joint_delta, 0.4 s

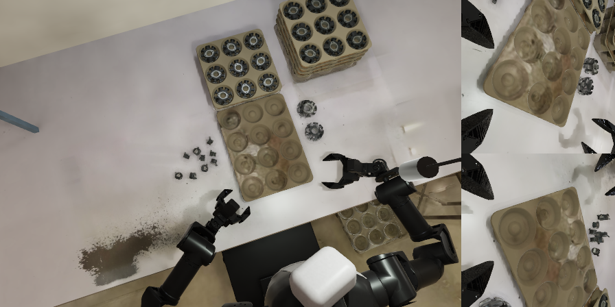R joints 15 -51 -9 -117 -13 29 64, 386 -273 99, 29 64 -71, 91 -41 1, 92. L joints -18 64 -35 -131 49 46 -13, 385 99 107, 34 -64 -69, -88 -47 0, 92. Camera 334 166 1464, 18 -6 -98, -31 -95 0

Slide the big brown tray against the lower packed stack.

R499498502501499504504500 L502503500501500506497500
